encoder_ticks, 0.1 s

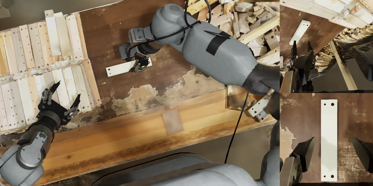R joints -31 62 -24 75 -14 -27 -61, 435 -40 45, 1 38 -93, 100 0 1, 61. L joints 60 -20 25 -122 149 -18 15, 367 152 186, 64 -43 -63, 71 63 29, 61. Camera 136 4 1257, 15 -4 -99, -26 -96 0
1696,2757,1773,2904,1891,1746,1352,61,2730,1815,2333,660,3745,1844,2224,61

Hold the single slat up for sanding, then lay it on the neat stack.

1688,2772,1767,2883,1886,1755,1368,61,2730,1815,2333,660,3745,1844,2224,60
